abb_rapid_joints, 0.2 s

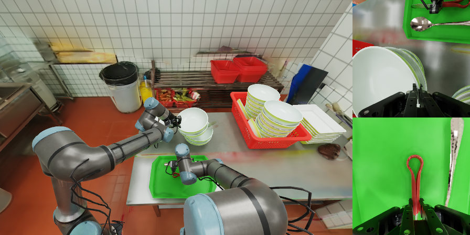R joints 98 -89 139 -139 -99 100, 332 -159 25, 0 -16 -99, 100 -3 0, 15. L joints 52 -68 94 -145 -109 -53, 594 -111 220, 16 -54 -83, -11 82 -56, 4. Camera -69 -67 975, 71 -3 -71, -3 -100 1
T_ROB_R: MoveAbsJ [98.4,-89.4,139.4,-138.5,-98.9,99.8], vmax, fine, tool0;
T_ROB_R: g_MoveTo 14.9;
T_ROB_L: MoveAbsJ [52.1,-68.1,94.2,-145.1,-109.2,-52.5], vmax, fine, tool0;
T_ROB_L: g_MoveTo 4.2;

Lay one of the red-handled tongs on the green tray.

T_ROB_R: MoveAbsJ [98.4,-89.5,139.6,-138.5,-99.1,99.8], vmax, fine, tool0;
T_ROB_R: g_MoveTo 55.1;
T_ROB_L: MoveAbsJ [52.1,-68.0,94.3,-145.2,-109.3,-52.6], vmax, fine, tool0;
T_ROB_L: g_MoveTo 44.2;
